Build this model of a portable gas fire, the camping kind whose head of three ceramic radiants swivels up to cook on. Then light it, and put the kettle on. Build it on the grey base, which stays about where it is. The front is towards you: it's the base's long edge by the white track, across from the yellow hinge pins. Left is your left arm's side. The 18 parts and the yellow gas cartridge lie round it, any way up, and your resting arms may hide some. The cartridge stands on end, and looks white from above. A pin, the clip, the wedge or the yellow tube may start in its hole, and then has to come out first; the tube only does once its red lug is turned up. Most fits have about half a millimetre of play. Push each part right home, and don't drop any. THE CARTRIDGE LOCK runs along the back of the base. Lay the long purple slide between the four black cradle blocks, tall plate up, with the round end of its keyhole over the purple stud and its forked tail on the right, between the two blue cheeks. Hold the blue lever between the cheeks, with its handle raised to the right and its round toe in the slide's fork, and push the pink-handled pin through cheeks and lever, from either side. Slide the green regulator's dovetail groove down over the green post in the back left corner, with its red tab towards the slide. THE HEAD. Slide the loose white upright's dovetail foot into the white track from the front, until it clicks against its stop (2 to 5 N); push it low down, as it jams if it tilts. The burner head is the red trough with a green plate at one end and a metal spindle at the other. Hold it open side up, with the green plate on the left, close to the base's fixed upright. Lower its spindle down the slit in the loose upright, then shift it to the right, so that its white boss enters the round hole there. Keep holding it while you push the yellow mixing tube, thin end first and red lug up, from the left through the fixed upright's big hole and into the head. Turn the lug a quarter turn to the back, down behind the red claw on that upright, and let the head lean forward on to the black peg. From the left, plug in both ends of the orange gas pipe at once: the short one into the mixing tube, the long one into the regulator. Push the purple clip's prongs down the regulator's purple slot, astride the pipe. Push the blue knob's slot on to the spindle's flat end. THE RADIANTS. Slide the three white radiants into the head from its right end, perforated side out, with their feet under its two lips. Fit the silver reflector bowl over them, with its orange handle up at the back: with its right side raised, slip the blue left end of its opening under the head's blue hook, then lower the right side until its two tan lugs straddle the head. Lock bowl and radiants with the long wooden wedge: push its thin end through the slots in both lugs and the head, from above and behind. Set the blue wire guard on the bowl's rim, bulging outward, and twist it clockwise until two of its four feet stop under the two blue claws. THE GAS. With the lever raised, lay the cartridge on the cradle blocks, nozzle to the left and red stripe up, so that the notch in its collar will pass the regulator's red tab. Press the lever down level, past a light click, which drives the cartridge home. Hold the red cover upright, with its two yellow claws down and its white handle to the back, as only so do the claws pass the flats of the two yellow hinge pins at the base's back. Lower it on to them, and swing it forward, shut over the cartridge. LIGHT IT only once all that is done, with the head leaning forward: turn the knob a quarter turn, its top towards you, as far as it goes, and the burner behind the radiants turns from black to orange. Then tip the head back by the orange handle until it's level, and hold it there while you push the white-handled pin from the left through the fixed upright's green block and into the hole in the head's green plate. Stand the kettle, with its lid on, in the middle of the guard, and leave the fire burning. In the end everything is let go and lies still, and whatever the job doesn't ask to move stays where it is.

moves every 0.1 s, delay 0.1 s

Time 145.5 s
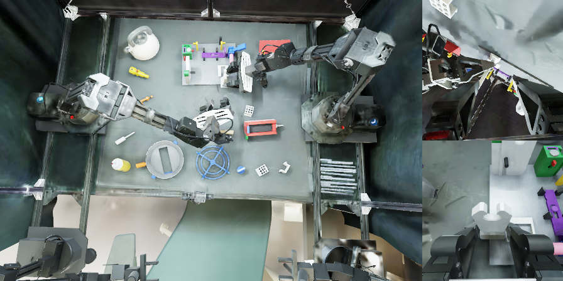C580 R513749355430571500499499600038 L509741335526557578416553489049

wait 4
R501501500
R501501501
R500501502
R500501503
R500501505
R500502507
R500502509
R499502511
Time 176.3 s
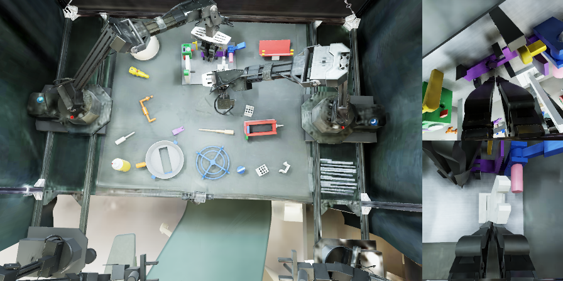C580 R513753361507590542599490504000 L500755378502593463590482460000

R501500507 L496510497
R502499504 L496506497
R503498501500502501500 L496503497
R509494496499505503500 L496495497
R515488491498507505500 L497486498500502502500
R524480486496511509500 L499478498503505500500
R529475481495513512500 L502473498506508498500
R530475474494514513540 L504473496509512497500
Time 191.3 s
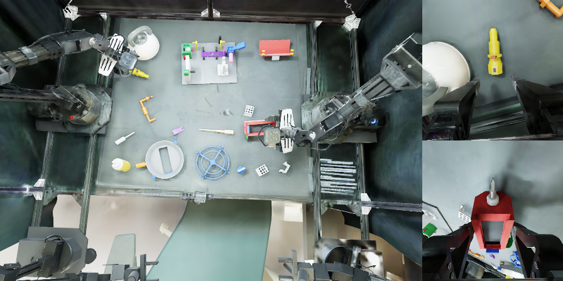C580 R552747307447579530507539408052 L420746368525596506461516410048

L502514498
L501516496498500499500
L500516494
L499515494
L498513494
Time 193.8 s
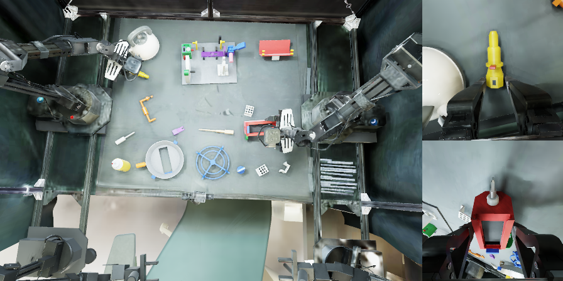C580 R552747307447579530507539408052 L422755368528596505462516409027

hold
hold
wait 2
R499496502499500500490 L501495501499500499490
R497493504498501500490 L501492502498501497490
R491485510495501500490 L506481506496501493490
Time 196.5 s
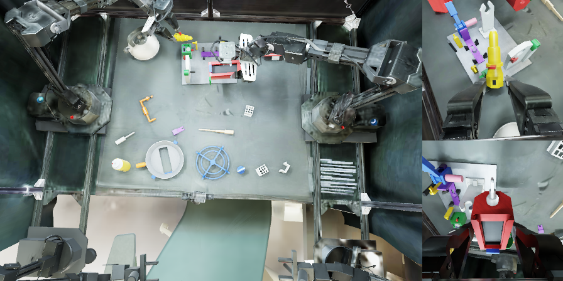C580 R517721354453588507505510401052 L472727388565568466455498411026

R467484525496501504490 L529495503496502491490
R471488521497501504490 L522493502498501492490
R474491517497501504490 L515493502499501494490
R476492513498500504490 L512492502500500495490
R479490511498500504490 L510492502500500495490
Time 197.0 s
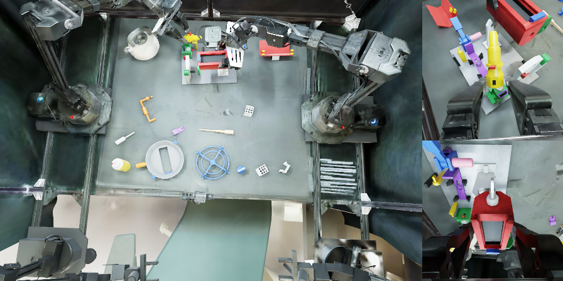C580 R507721363453588501503503400052 L481729387569560460453496412026

R485489509500500504490 L508491502501500496490
R488492507500501504490 L506491502502501497490
R489494507500500504490 L505490503502500497490
R490496507500500504490 L505491502502500497490
R490496507500501504490 L505491502502500497490
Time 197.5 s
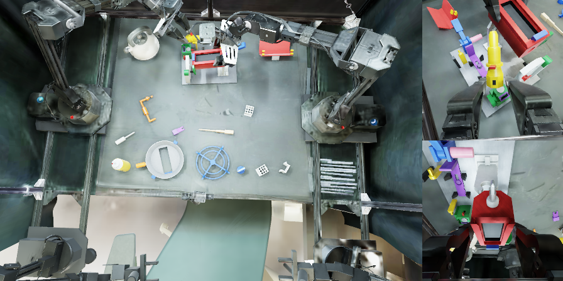C580 R503722365452588498503500400052 L482729387570559460453495412026

R490494507501501504490 L504492502
R492494507501501503490 L503493501
R494494506502500503490 L501494501
R495493506502500503490 L500495500
R495491506502500504490 L500496501
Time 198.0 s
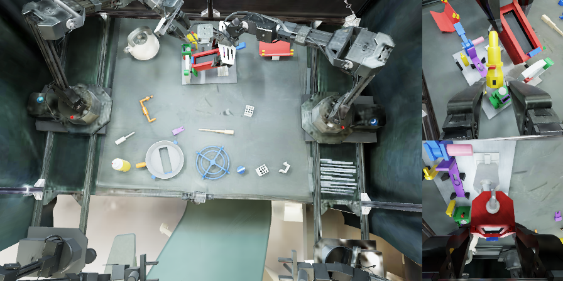C580 R501725365452588497503498400052 L483728388571558460453497412026

R496490505502500503490 L500497501
R496490505502500503490 L500498501
R496489505502501503490
R496489505502501503490
R497490505501500503490
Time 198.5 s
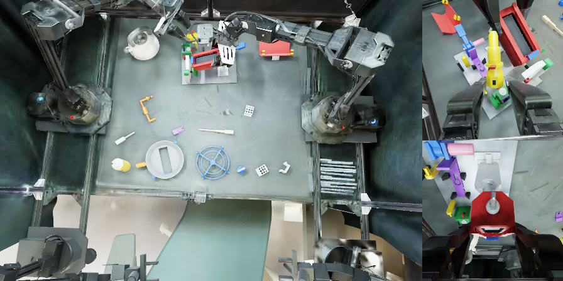C580 R501725366452588497503499400052 L483727388572558461453498412026

R497491503
R496492500
R497493498
R498495497
R498496498
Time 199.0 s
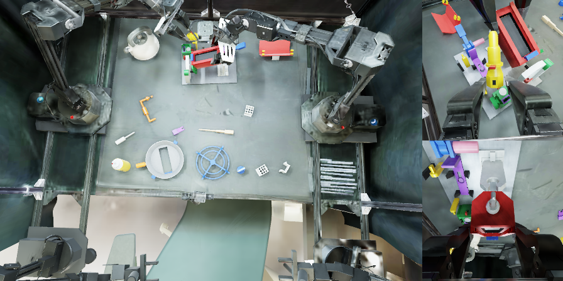C580 R501724368450587498503499400052 L483727388572558461453498412026

R499496498
R499496498
R500498499
hold
hold
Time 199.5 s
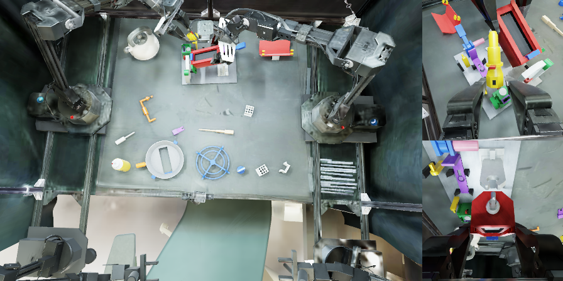C580 R500723367450586498503499400052 L483727388572558461453498412026

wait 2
R500500499500500502490 L500500501501502500490
R500500499500500503490 L500498502503503501490
R500501499499500507490 L501493503507508501490
R501504499499500510490 L502489503510511502490
R502505501498501513490 L504482506513514502490
R503504504497503514490 L506479507514515503490
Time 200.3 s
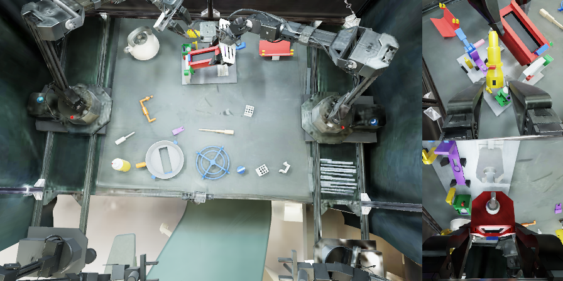C580 R498722366442582497506501400052 L484724389568561460447504416026

R504504504497503510490 L504485506510511502490
R504505504497503508490 L503490505508509502490
R504505502497503508490 L503492505507509503490
R505506502497503508490 L503492505507508503490
R505506503497503506490 L503494504506507502490
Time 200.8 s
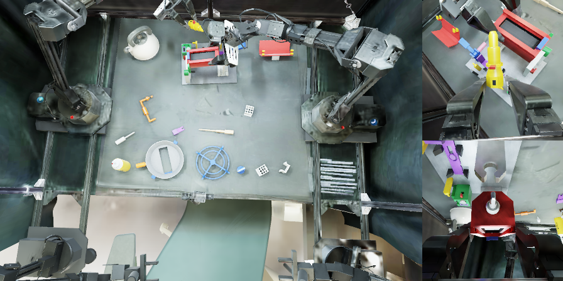C580 R498721366428569496507501400052 L486714392560570460432518429026

R505506503497502503490 L502499502503504502490
R504506502497502503490 L501500503503504502490
R503506502498502503490 L502499503504505502490
R503506501498502503490 L503499503505506502490
R503506501497501504490 L503500502505507502490
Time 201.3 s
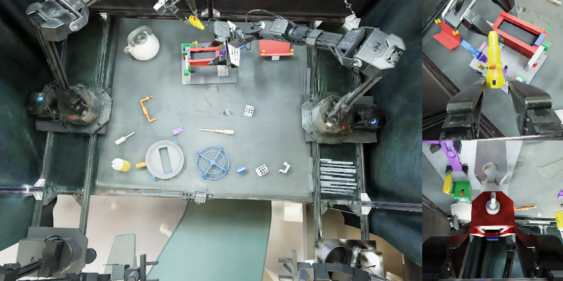C580 R498722366423563496506501400052 L486710393556573461426522436026

R503506501497501503490 L502501502503505501490
R503507501497502502490 L502502502503504501490
R503508500497502501490 L501503502503504501490
R503508501 L501504502502503502490
R503508501 L501506501
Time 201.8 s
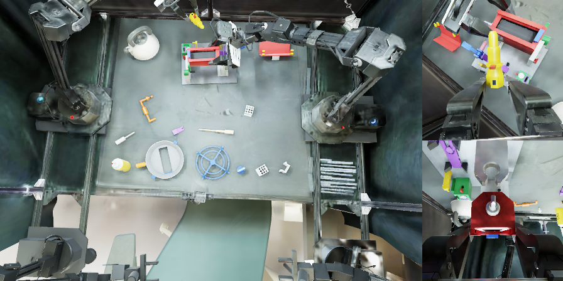C580 R498721366419559496506501400052 L487708394553576462422526443026

R503508501 L501507500
R503508500 L501507500
R503507501 L501506500
R502506501 L501505500
R502506500 L501503500
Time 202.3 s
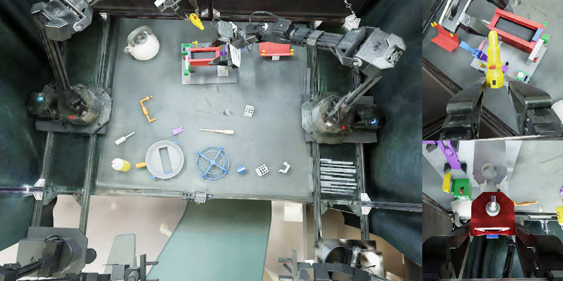C580 R498722366419559496504500400052 L487709394551577462421525444026

R501504499
hold
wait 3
R500500501
R499501501500499501490
R499502502
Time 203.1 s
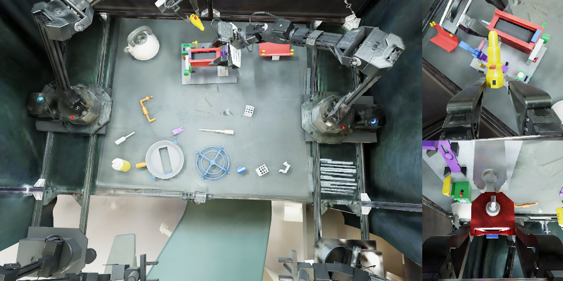C580 R499723366420559496504499400052 L487710394551577462421524444026

R500502503500499502490
R500501502
R500502501
hold
hold
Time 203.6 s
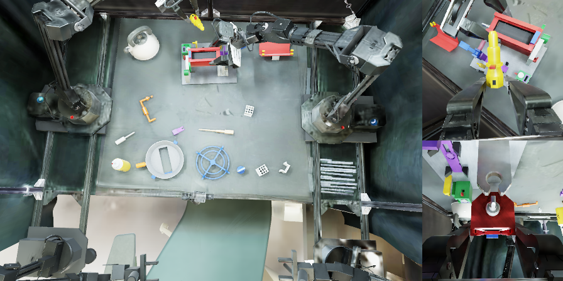C580 R499724367418558495506499400052 L487710394551577462421524444026

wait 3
R500501500
R501502500500499501490
R500502500
R501502500499500501490
R500501500
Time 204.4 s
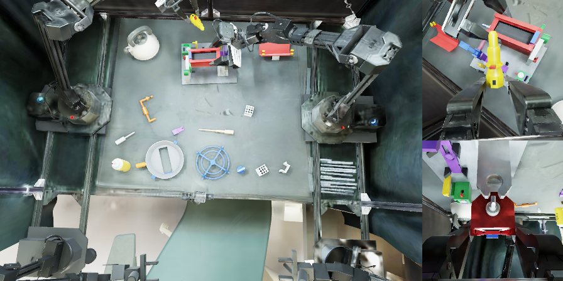C580 R499725367418557494507499400052 L487710394551577462421524444026

hold
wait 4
R500501500
hold
R500502499
R500503500
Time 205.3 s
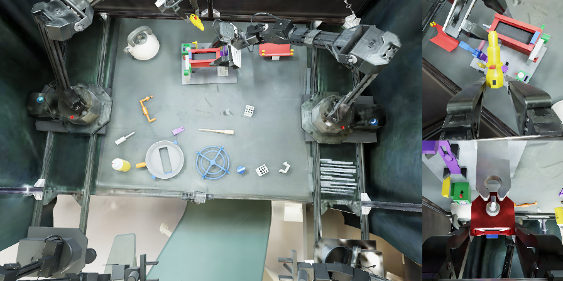C580 R499725367418556494507499400052 L487710394551577462421524444026

R500504499
R500504501
R500505500
R500506500
R500507500501501501490
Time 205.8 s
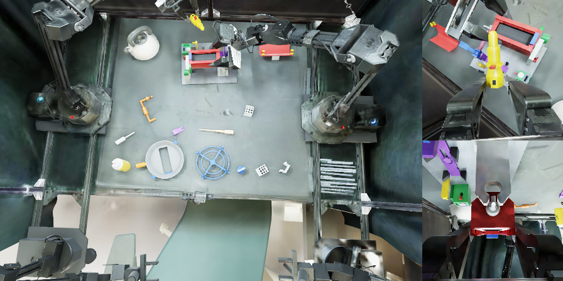C580 R499727367418556494507499400052 L487710394551577462421524444026

R500508501
R500506500
R501506499
R502507499
R504506500
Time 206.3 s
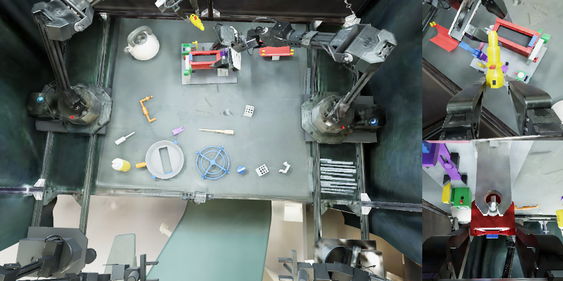C580 R499730367417556495506500400052 L487710394551577462421524444026

R506504500
R506502500
R506500501
R504499500
R504499501
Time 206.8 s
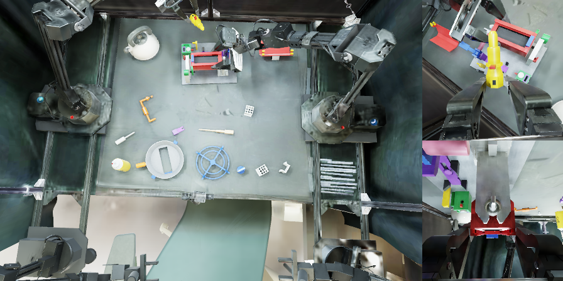C580 R500731367417555495506499400052 L487710394551577462421524444026

R503498501
R503499500
R503499501
R503498501
R502499500
hold
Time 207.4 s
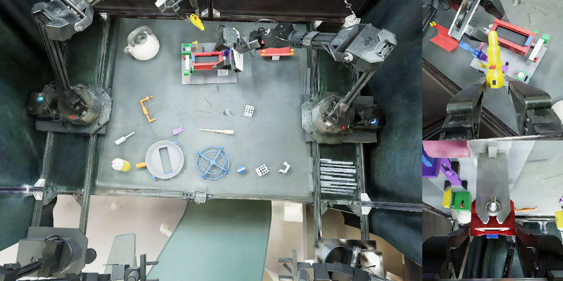C580 R501731367417555495506499400052 L487710394551577462421524444026

hold
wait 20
L499501500501498500490
L498501500501496501490
L495502496501491504490
L492501492501487505490
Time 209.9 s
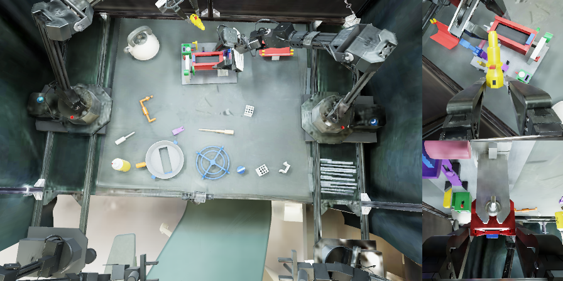C580 R501731367417556495506499400052 L487711395551578464423524441026

L487504486501483506490
L482506483502481507490
L476510479502480508490
L473514476502480509490
L470517474503481508490
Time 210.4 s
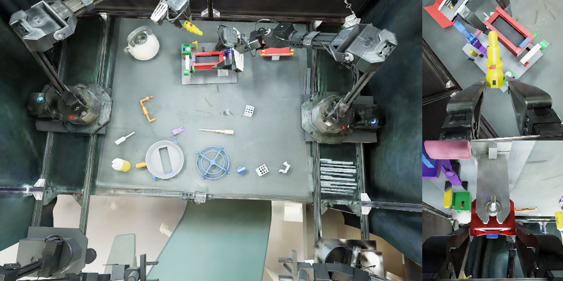C580 R501731367417556495506499400052 L480714389551584479440517422026

L469519474503483508490
L477515481502488506490
L476516481501488506490
L473520479501485507490
L477518482502488506490
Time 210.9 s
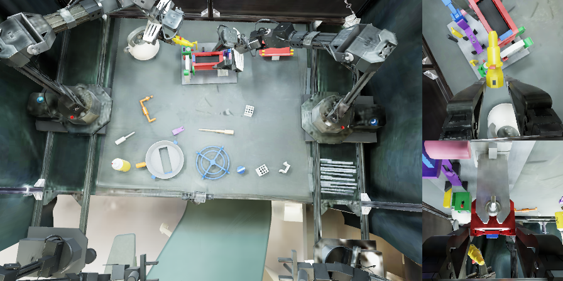C580 R501731367417556495506499400052 L469720380545589493460514410026

L477520480502488506490
L474523479502485507490
L479519484502488506490
L482518486502489506490
L482520488501488507490
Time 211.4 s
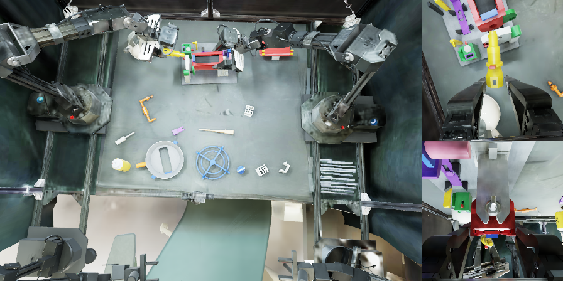C580 R501731367417556495506499400052 L460726371538592504479513403026

L483520489502489507490
L487519491502490507490
L490518493502491506490
L492516495501492505490
L493515496501494505490
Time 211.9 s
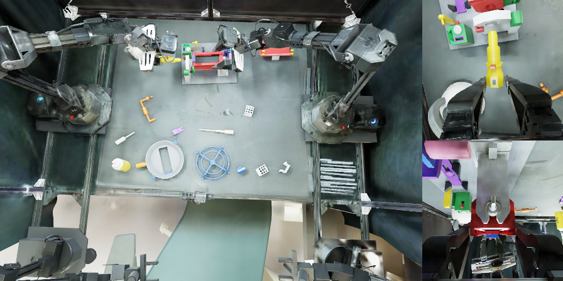C580 R501731367417556495506499400052 L456731368530595511495513401026

L496515497501495505490
L498515498501495505490
L499514498501496505490
L500511500500498504490
L502508500
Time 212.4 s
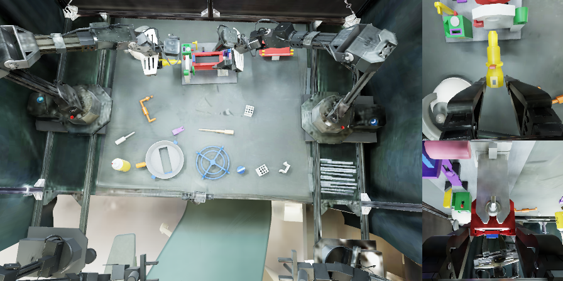C580 R501731367417556495506499400052 L455735366525596515505514401026

L503505501
L502504502
L502503502
L501503502
L501503502
L501503502
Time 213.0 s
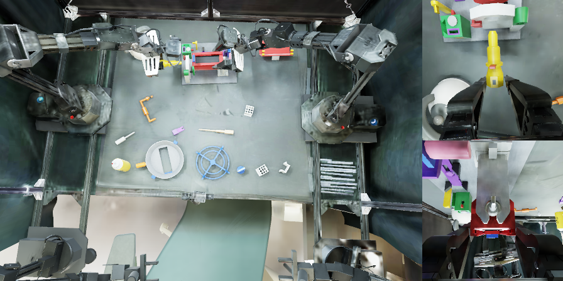C580 R501731367417556495506499400052 L455736366524596514505513401026

L501502501
hold
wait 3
L501500500
L501500501500500501490
L503500501500500502490
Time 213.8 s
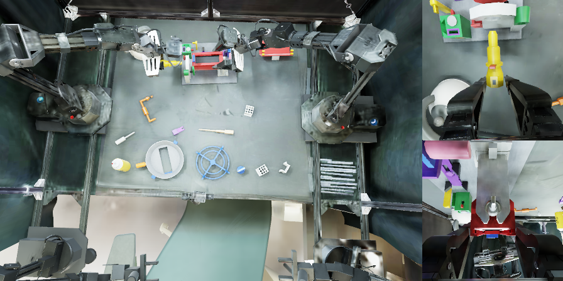C580 R501731367417556495506499400052 L456737366523596515505514401026

L504500500
L503500500500501502490
L502500500
hold
hold
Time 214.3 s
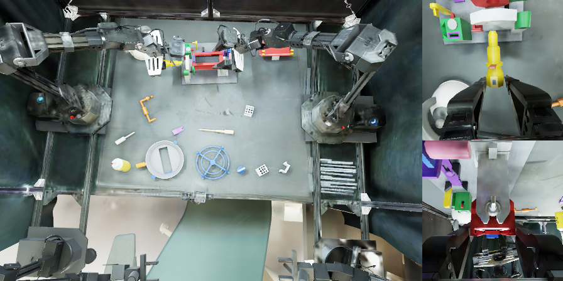C580 R501731367417556495506499400052 L457737367521597515504514401026

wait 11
L501500499
L502500499
L503499500
L504499500
L504499500
L503499500
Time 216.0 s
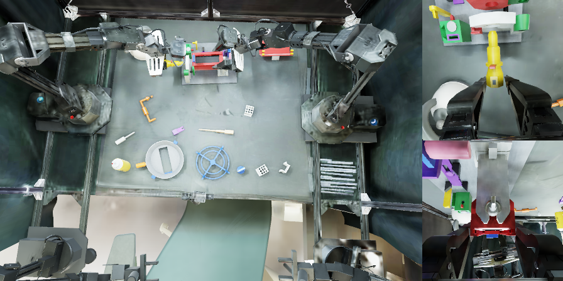C580 R501731367417556495506499400052 L458737366521597514504514401026

L502499500
hold
hold
hold
hold
hold
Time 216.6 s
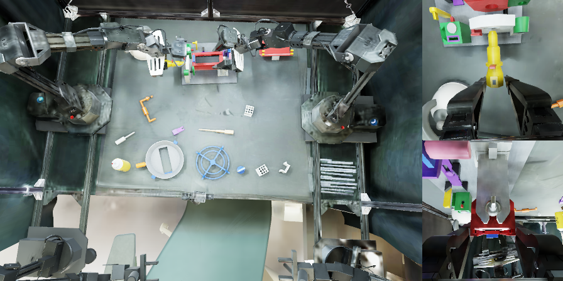C580 R501731367417556495506499400052 L459737366521597514504514401026

L501500501
L502500501
L503500501
L503500501
L504500501
L505499500
L505500500500500501490
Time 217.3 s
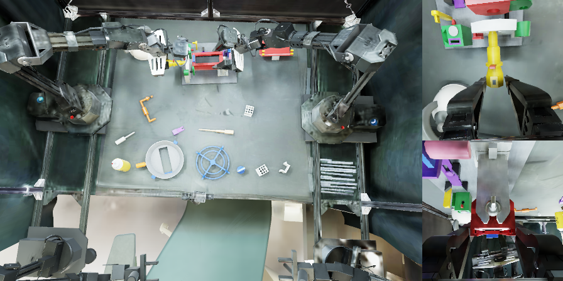C580 R501731367417556495506499400052 L460737367521597515504514401026

L507500500
L508500501
L505500501
L505499501
L507499501499500500490
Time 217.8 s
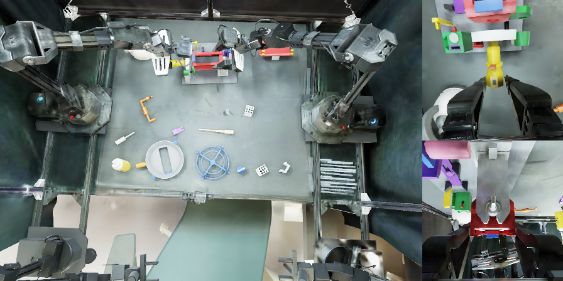C580 R501731367417556495506499400052 L463737367520597515504514401026

L507499500
L506500500
L507500500
L507500500
L509499500
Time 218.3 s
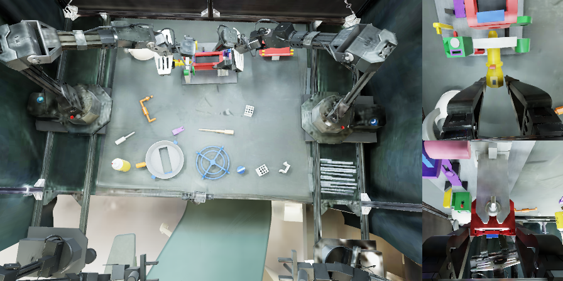C580 R501731367417556495506499400052 L465737367519597514504513401026

L500500500
L500500500
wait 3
L501499500
L502499499
L503498499
L505499500
L507499500
L509499500
L511499500
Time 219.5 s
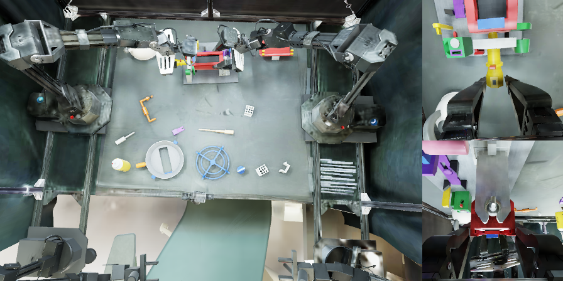C580 R502731367417556495506499400052 L466737368519597514504513401026

L511499500
L511499500
L510499500
L509499500
L508498500
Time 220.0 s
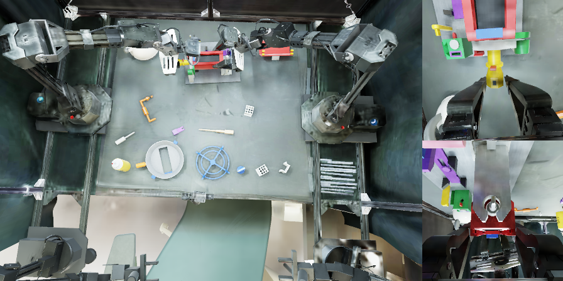C580 R502731368417556495505500400052 L469737368518597513504513401026

L500500500500500500490
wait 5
L502499499
L503499499
L505499499500500498490
L507500499
L508500499501500498490
L509500499501500497490
L509500499501501497490
L509500499501501497490
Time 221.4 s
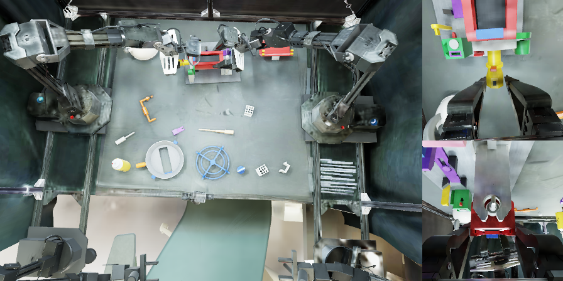C580 R502731368417556495506500400052 L469738368517598514504513401026

L500500500500500500490
hold
R499501498
R499501498
R499501498 L501500500
L502500500
L505499500
L507499500
L510499500500499501490
L513498500
